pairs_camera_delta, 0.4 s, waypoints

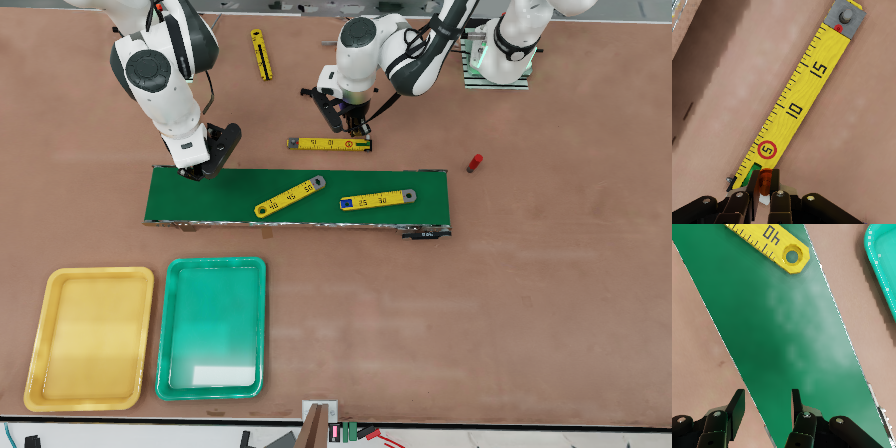R -302 -135 963, -1 31 95, -44 85 -29, 43. L 47 -257 1109, 0 33 94, -49 -82 29, 13. Camera 1036, 1 -32 -95

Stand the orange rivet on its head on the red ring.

R: position x=+0 y=+0 z=+0 | L: position x=-10 y=+17 z=+21 rotation rx=+0.8 ry=-0.7 rz=+0.7 grip=-13
